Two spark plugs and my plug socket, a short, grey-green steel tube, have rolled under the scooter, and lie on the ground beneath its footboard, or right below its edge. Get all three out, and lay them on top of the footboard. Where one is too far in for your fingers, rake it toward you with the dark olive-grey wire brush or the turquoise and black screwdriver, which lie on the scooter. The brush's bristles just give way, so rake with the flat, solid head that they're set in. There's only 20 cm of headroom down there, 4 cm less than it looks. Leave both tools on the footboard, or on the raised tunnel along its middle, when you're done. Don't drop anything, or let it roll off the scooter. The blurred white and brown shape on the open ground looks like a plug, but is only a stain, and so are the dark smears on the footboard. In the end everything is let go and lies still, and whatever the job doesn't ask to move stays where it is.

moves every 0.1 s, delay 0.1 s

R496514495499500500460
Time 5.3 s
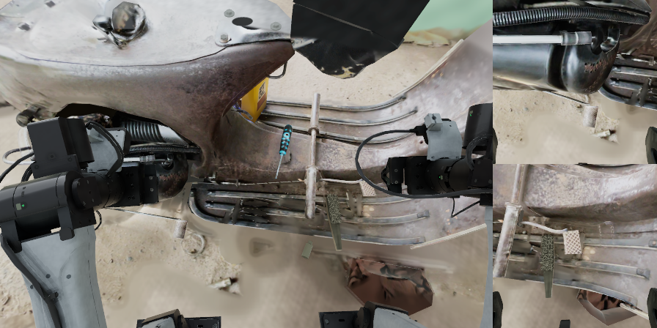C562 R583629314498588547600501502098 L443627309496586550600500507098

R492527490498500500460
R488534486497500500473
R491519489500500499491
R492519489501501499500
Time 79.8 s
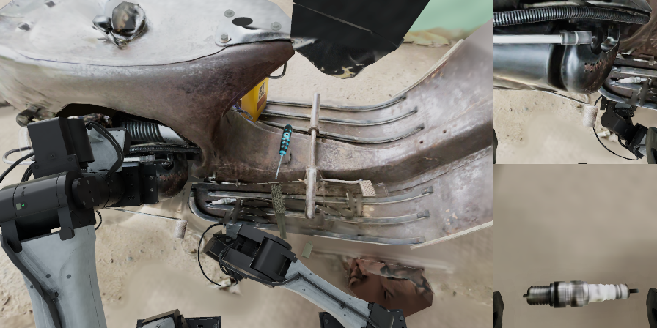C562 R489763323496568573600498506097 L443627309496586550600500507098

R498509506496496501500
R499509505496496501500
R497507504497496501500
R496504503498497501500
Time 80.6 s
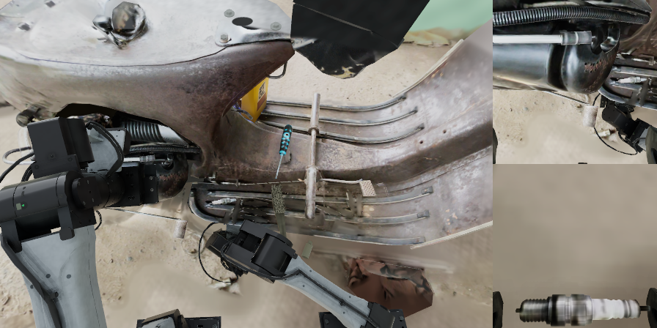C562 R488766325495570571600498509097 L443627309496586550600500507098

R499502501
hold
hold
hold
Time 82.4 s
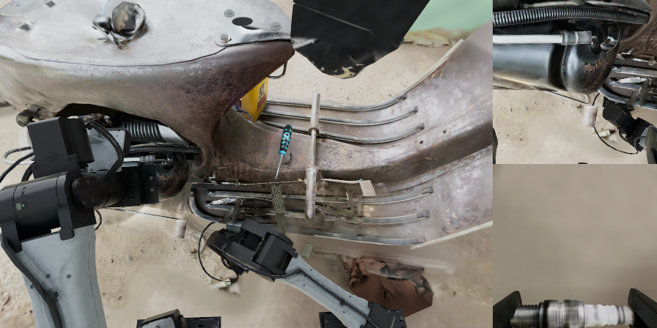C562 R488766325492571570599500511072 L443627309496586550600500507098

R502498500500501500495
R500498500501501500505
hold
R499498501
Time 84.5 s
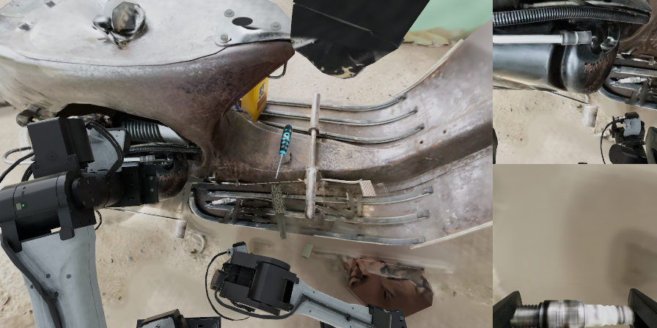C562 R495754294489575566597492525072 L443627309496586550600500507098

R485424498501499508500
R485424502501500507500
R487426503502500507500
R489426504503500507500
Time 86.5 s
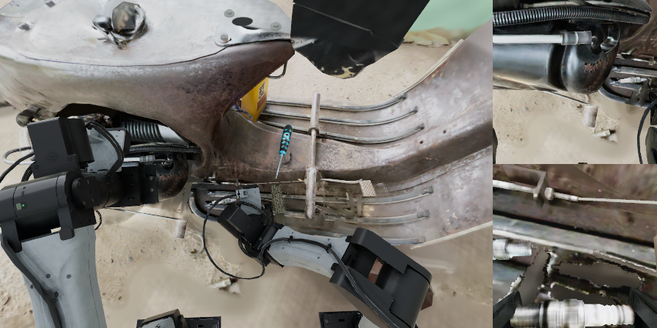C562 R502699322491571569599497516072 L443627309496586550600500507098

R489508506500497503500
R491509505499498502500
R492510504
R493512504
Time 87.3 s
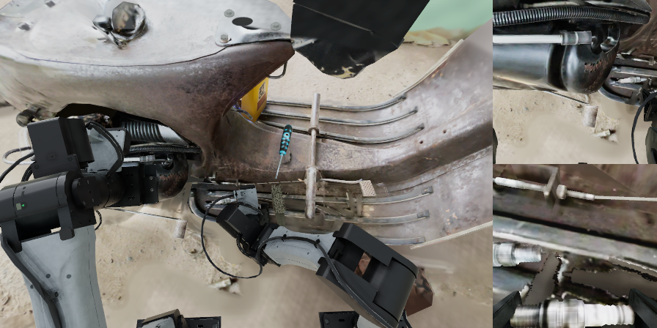C562 R500702323488570570598499517072 L443627309496586550600500507098

R497508501
R497507501
R496507502
R497506501
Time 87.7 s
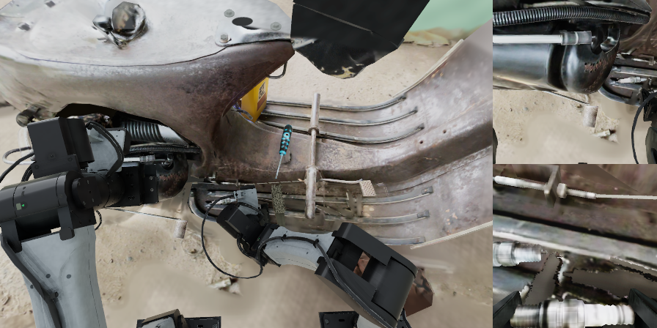C562 R500703323488570570598499518072 L443627309496586550600500507098

R498503501
R498500501
R498499501
hold
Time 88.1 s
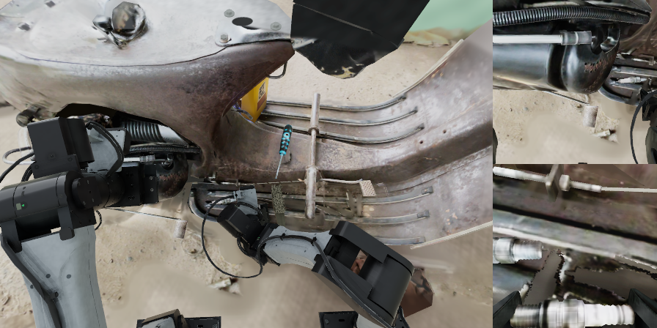C562 R499704323487571569598500519072 L443627309496586550600500507098

hold
R499499501500500500524
R499499501500500500524
R499499501500500500513
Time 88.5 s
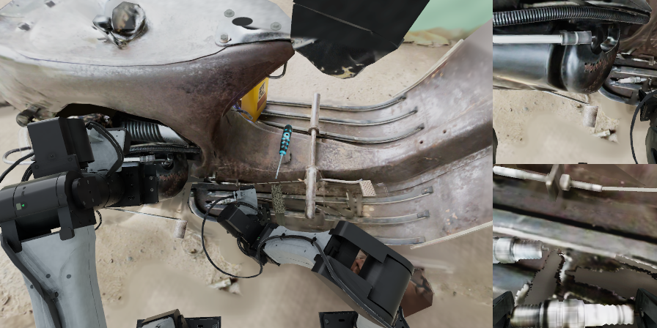C562 R499704323487571569598500519095 L443627309496586550600500507098

hold
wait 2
R499493500
R499488498
R500475496
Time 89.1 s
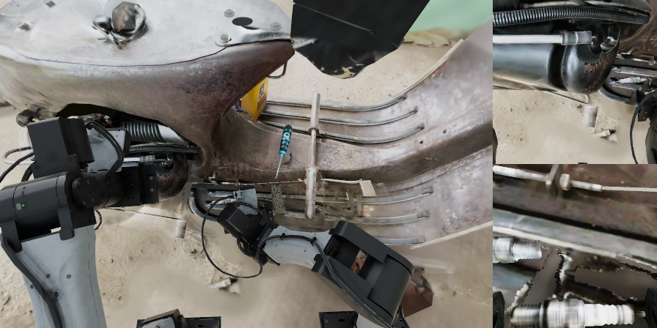C562 R499704323487572569598499519095 L443627309496586550600500507098

R500463493
R509463487503503503500
R516466484505505506500
R528477477505507505500
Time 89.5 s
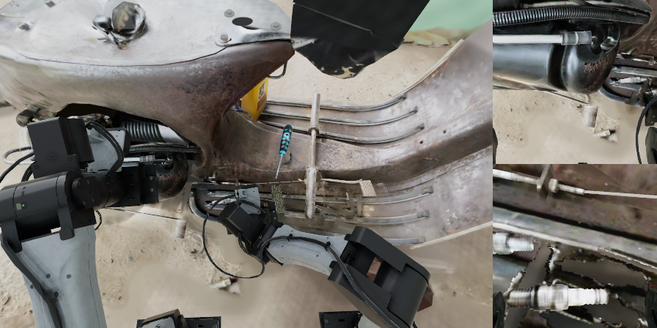C562 R502698321489573567598497518095 L443627309496586550600500507098

R527490477502506502500
R528495476502507502500
R530495474502508503500
R536496470503509503500
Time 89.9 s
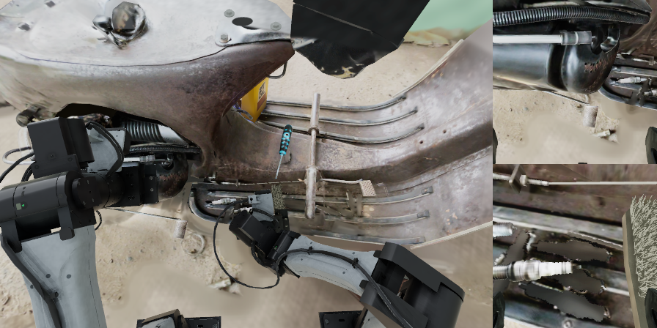C562 R512696314492572569599499512095 L443627309496586550600500507098

R527494478503507503500
R527499478503508503500
R529505474503508503500
R534510468502509503500
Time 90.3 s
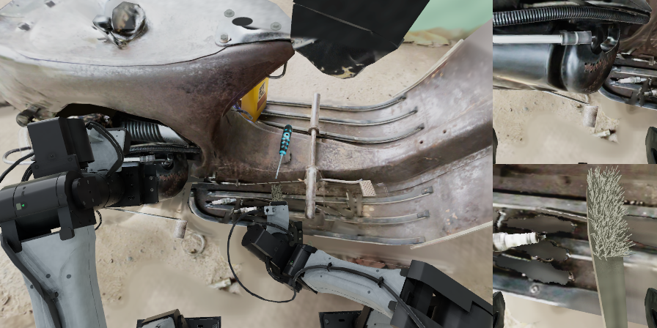C562 R519696308494571570600501507095 L443627309496586550600500507098

R526505477502508503500
R521510479502509504500
R519517477503509505500
R522525471502510504500
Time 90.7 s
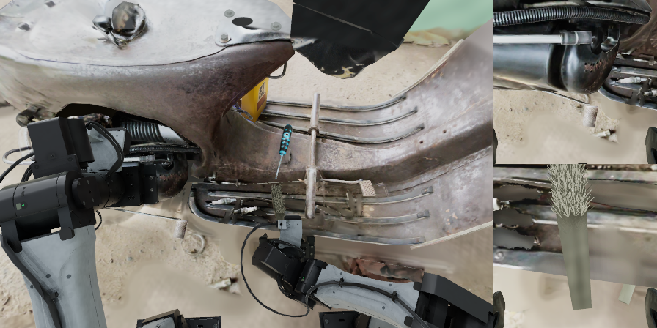C562 R527701299498572570600503501095 L443627309496586550600500507098

R517517479502508504500
R513521482501509504500
R510527482501509505500
R512536477500510503500
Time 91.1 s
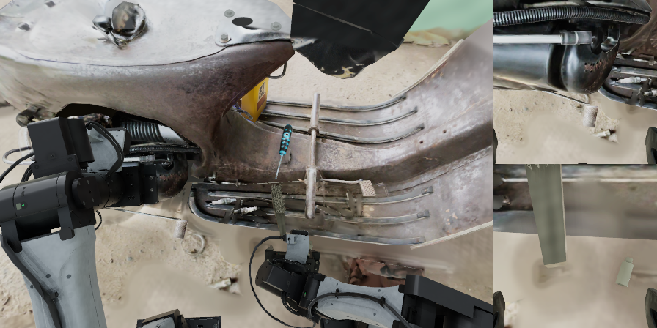C562 R530709292499572569600506495095 L443627309496586550600500507098

R513526482500509502500
R511525485500509503500
R507528487500509505500
R509537483498509503500
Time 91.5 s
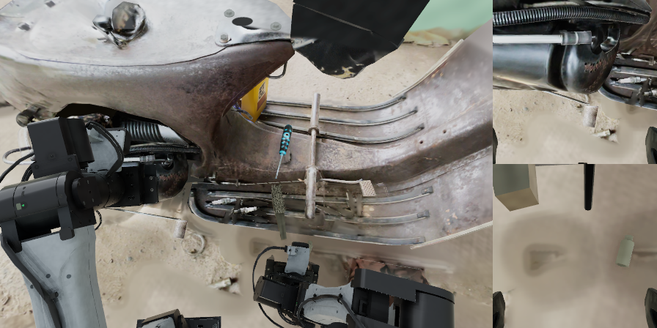C562 R531719287503575567599508487095 L443627309496586550600500507098

R510527486499508501500
R508527489498508502500
R502530491498507504500
R501538490496507503500
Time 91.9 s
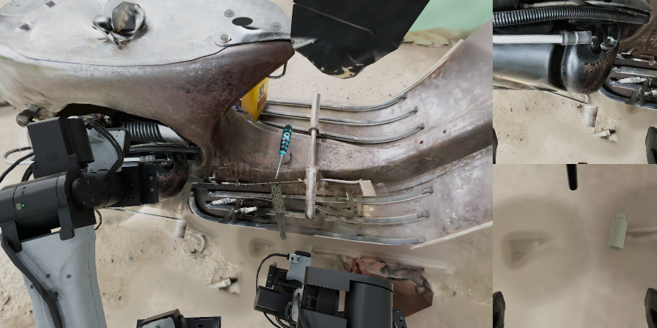C562 R534730284508576564598506480095 L443627309496586550600500507098

R501527491497505502500
R500528491497505502500
R498532491497504503500
R500539490496504501500
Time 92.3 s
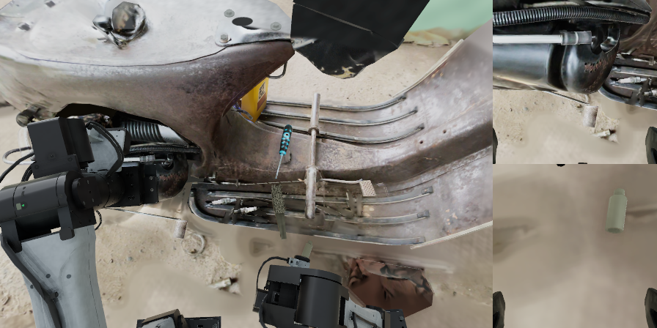C562 R534742282511579560597506475095 L443627309496586550600500507098

R503527491497503500500
R505526498496503500500
R506530505496503500500
R511535508494503498500
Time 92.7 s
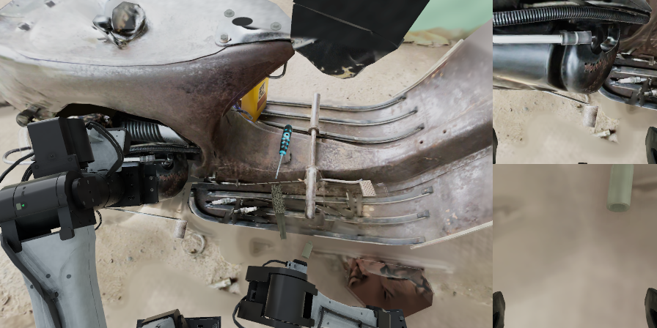C562 R534753281512582556595506471095 L443627309496586550600500507098

R521522517494502495500
R524509525495500495500
R525502529496499495500
R523501519496496494500
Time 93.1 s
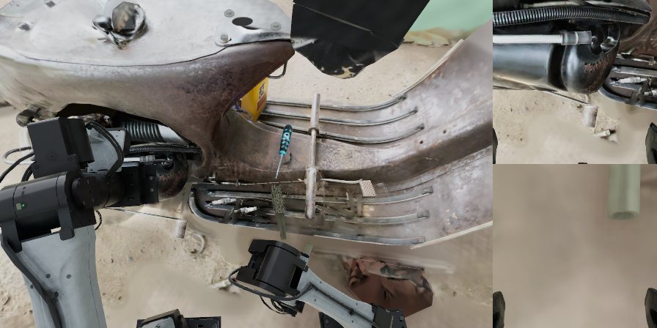C562 R538759289515584553593506464095 L443627309496586550600500507098

R526500509496495493500
R526499503497495494500
R529498501497496494500
R527499499497497494500
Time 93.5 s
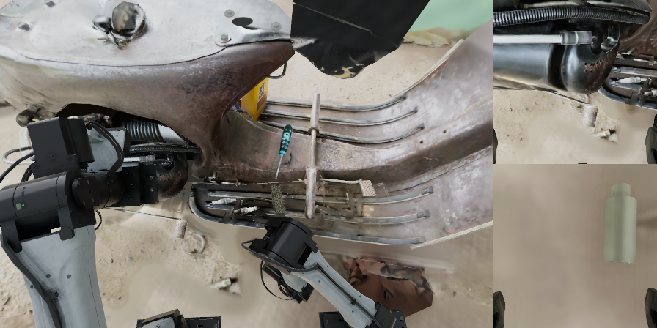C562 R544759296516584552593505464095 L443627309496586550600500507098

R522498497497497494500
R518498496497497495500
R517498496498498496500
R517499496498498497500
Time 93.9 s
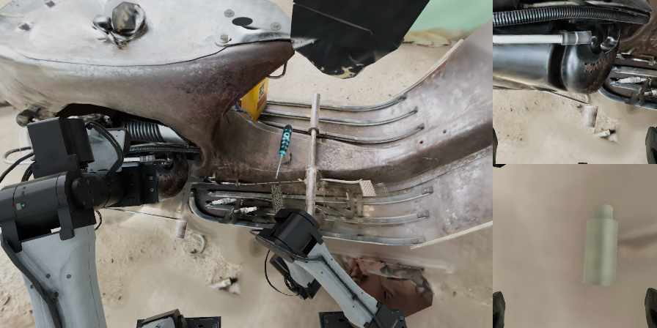C562 R547759298517584552594503465095 L443627309496586550600500507098

R517499495498499496500
R517498494497499496500
R513498494497498497500
R511498493498499497500
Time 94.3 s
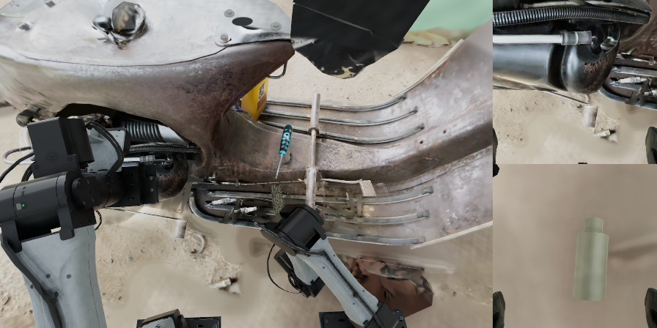C562 R550759300518583552594502465095 L443627309496586550600500507098

R508499491498498497500
R508499490498499498500
R507498491498499498500
R507498491498499498500
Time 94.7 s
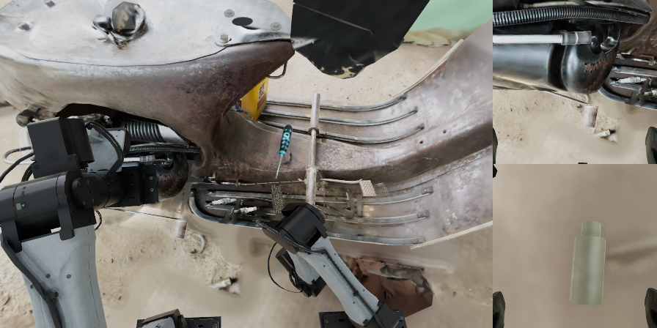C562 R551759300518583552594502466095 L443627309496586550600500507098

R505498493
R502499497
hold
hold
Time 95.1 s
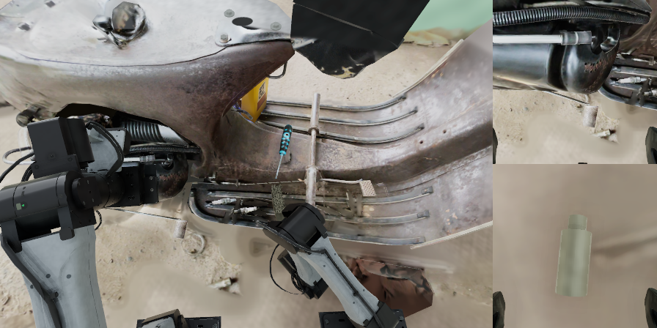C562 R553759298519584551594500466095 L443627309496586550600500507098

hold
R504499510505501498495
R508499519509501496495
R511500519509502494490
R509506516507502494490
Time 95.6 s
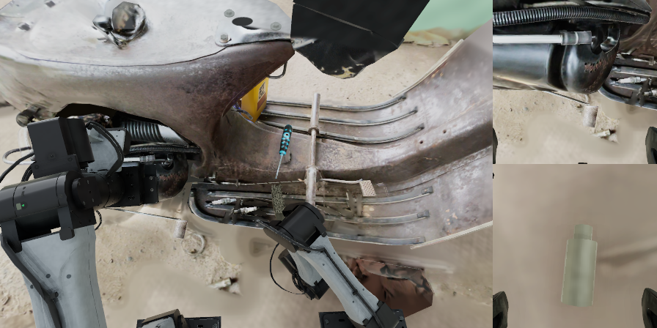C562 R553758300518582555594501466089 L443627309496586550600500507098

R504510514505501497490
R502512512504501498490
R503511510503501498490
R501509510503501499490
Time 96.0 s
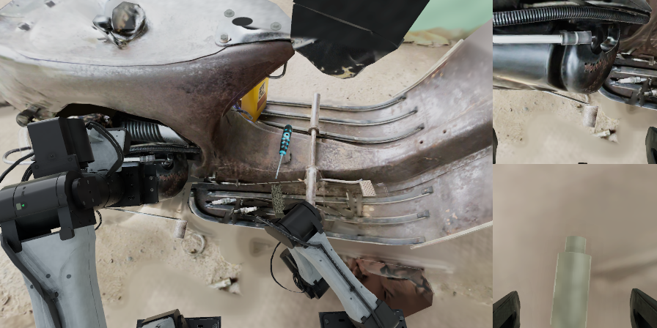C562 R555762302521580557594500466073 L443627309496586550600500507098

R501508510503502499490
R500509510502502499490
R500509510503502499490
R501507509502502499492
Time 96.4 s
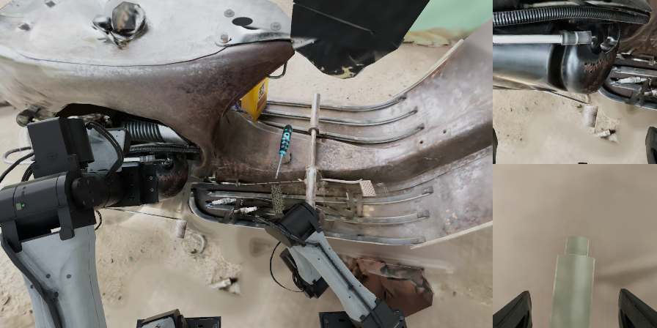C562 R555765303521579557594500467057 L443627309496586550600500507098

R501504507
R500501508503501500500
R500501507
R500501506
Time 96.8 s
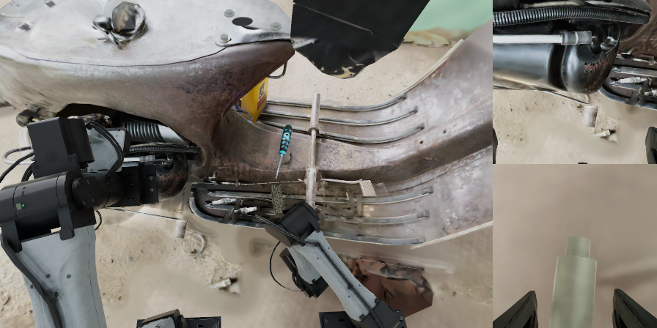C562 R555766303521579558594500467052 L443627309496586550600500507098

R501501506
R501500506
R501500503
hold
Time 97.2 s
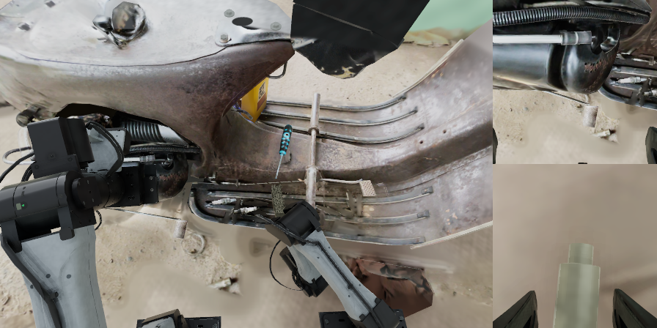C562 R555766305521578559594500466052 L443627309496586550600500507098

hold
hold
hold
R499500500500500500460
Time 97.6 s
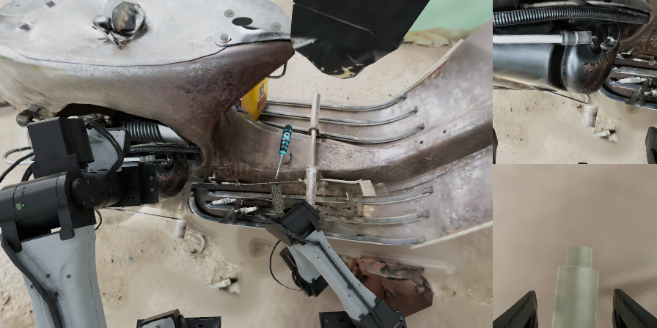C562 R555766305522578559594500466052 L443627309496586550600500507098

R499500500500500500460
R499500500500500500469
R500500500499500500474
R500500500499501500474
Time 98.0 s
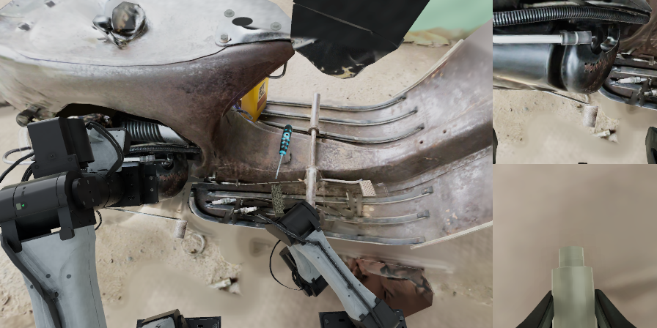C562 R555766305522578559594500465026 L443627309496586550600500507098

R499500500500500500474
hold
hold
hold
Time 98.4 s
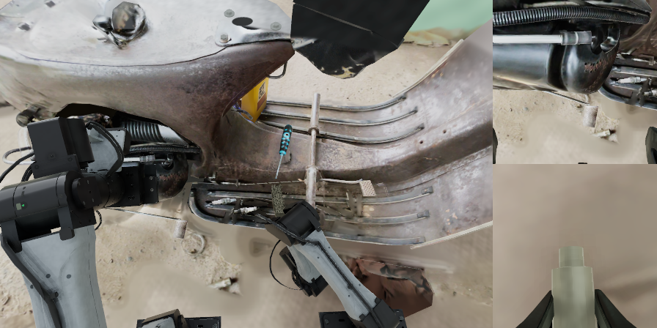C562 R555766305522577559594499465026 L443627309496586550600500507098

hold
R488496491498497499490
R477493481496494497490
R465489476496492497490
R470489486500495501490
R471483489502496504490
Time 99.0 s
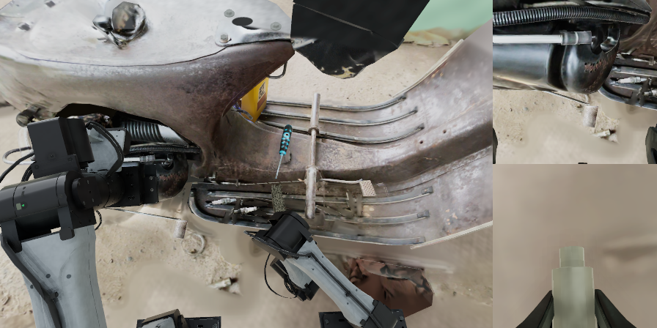C562 R549765296524580554596488476026 L443627309496586550600500507098

R473479485502495502490
R469474478501493500490
R477478485503495502490
R480467483503494502490
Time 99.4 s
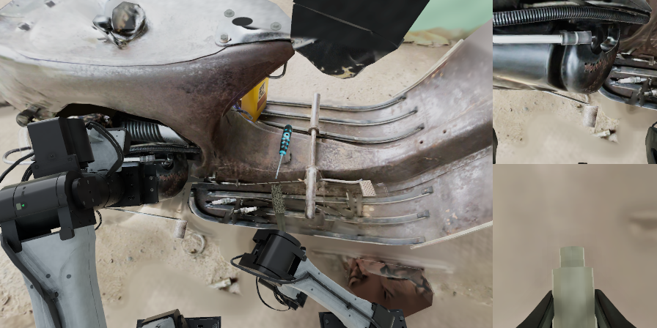C562 R540760290520582554598486485026 L443627309496586550600500507098

R483456475501491499490
R480440475501487500490
R476435483502487504490
R485432492502487504490
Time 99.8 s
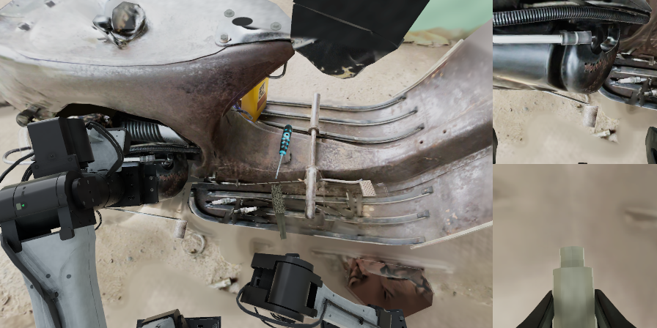C562 R536743282516582555598482498026 L443627309496586550600500507098

R492432495501487503490
R501433501501485502490
R504434504501483503490
R512438510502481503490
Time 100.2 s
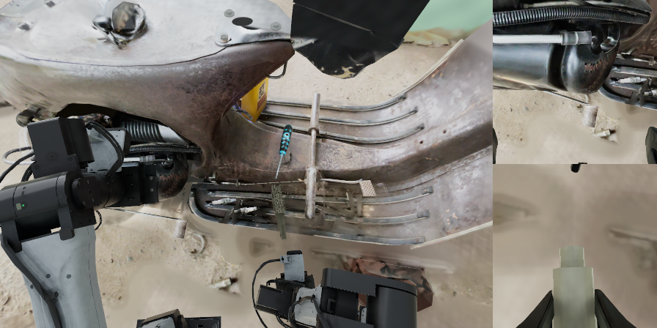C562 R536720281507582557598485510026 L443627309496586550600500507098

R521442514503481502490
R531451520505479501490
R535457523506477500490
R532471524507477497490
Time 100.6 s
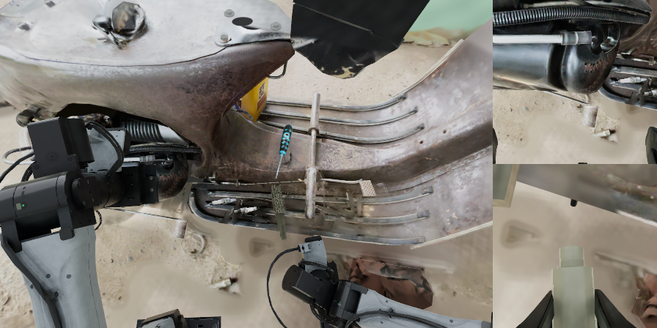C562 R547700288495579562598493518026 L443627309496586550600500507098

R525482522507475495490
R520491519505475493490
R506495512504476495490
R500496517505476498490
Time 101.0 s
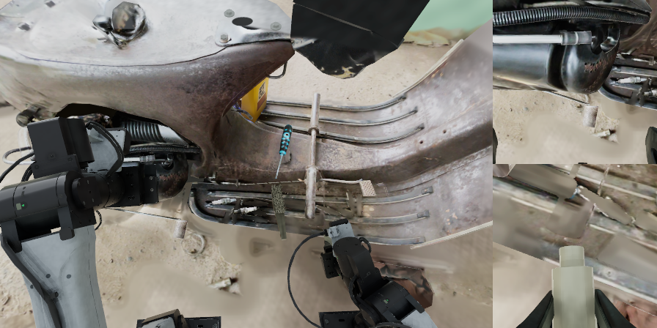C562 R559694297492574567596488526026 L443627309496586550600500507098

R502497525507478501490
R508499530508480502490
R500503516504481502490
R489505518499485505490
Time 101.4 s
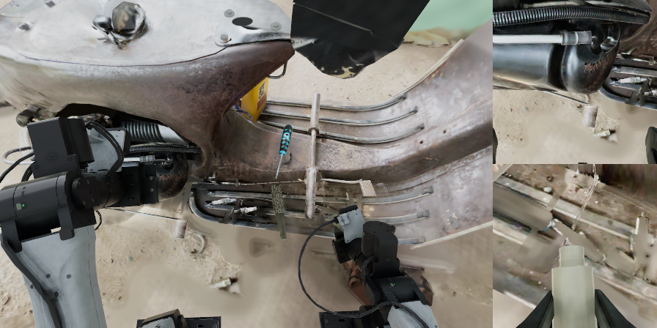C562 R565692306486570570594487532026 L443627309496586550600500507098

R484503526497490507490
R488498527497494507490
R494498525494500507490
R498496525494504508490
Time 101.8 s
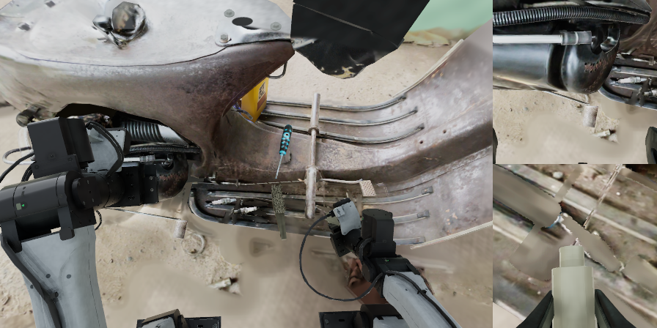C562 R563699311479577560592495540026 L443627309496586550600500507098

R499496521495505507490
R498499514499503506490
R496501511502501505490
R496502510503500504490
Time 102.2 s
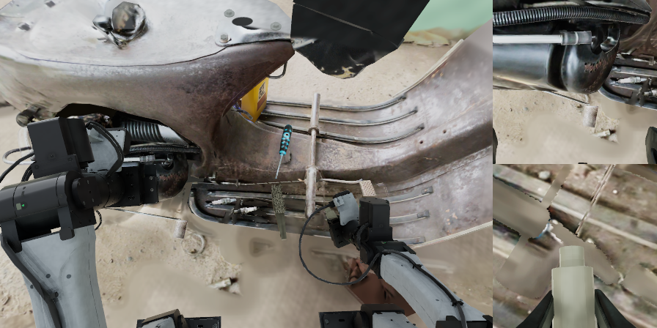C562 R563701314479580556594500535026 L443627309496586550600500507098

R496502506503500503490
R496504503502499503490
R496506501502499503490
R496510498
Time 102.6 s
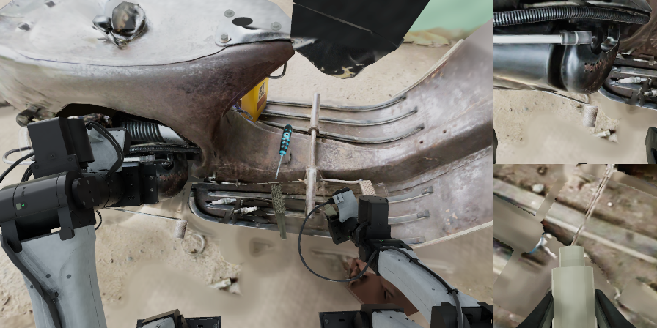C562 R563702316479579558594500534026 L443627309496586550600500507098

R496511497500499503490
R496507498
R496504498
R496502498
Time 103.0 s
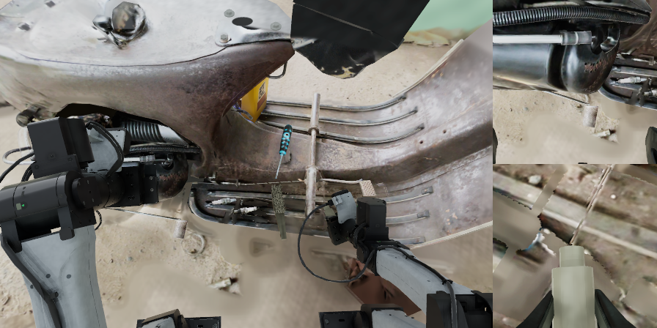C562 R563704316479579558594500534026 L443627309496586550600500507098

R496502498
R496502498
R496502498
R496502498
R497502498
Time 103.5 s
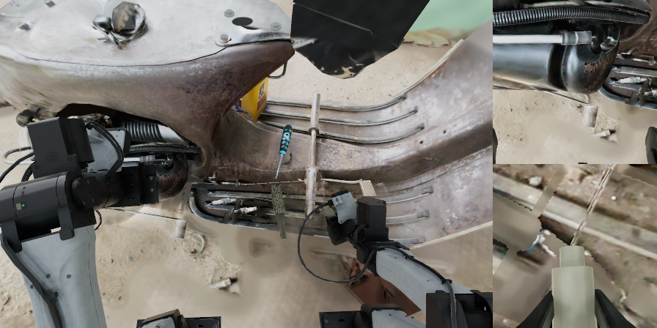C562 R563704316478578559594500534026 L443627309496586550600500507098

R498502498
R499501498
R500501498
R500501498
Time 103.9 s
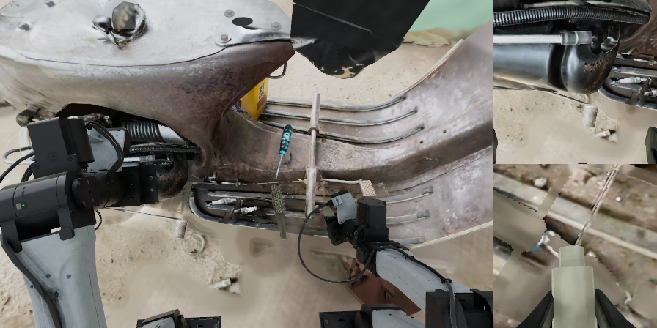C562 R562704316477578558594502535026 L443627309496586550600500507098

hold
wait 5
R500501499500500499525
R500501499500500499525
R500500500500500500519
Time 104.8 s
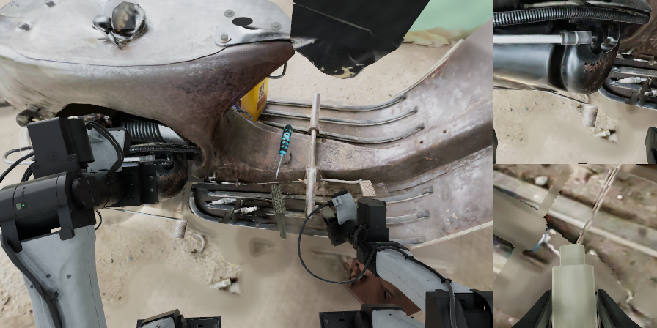C562 R562704316476578558593503535039 L443627309496586550600500507098

R502500501
R502500501
R502500501
R503495500
R503489499
R503476498
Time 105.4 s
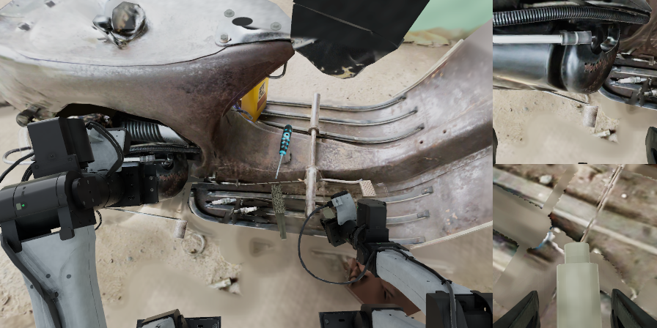C562 R562704314475579556593504536049 L443627309496586550600500507098

R504464500
R506452495506500499500
R507442491510500499500
R507440484512499499500
